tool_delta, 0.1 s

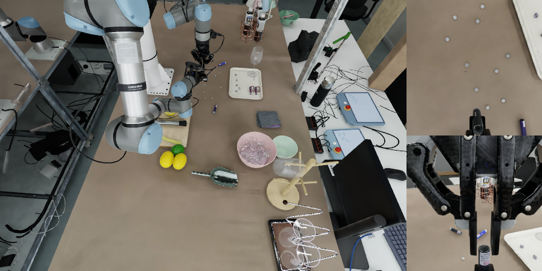R -3 837 1035, 39 35 85, 91 0 -42, 12. L -3 789 1038, 0 100 0, 91 0 -42, 17. Camera 1011, 0 82 57, 100 0 0

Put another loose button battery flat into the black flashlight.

R500500500500500500489 L516493474500500500505
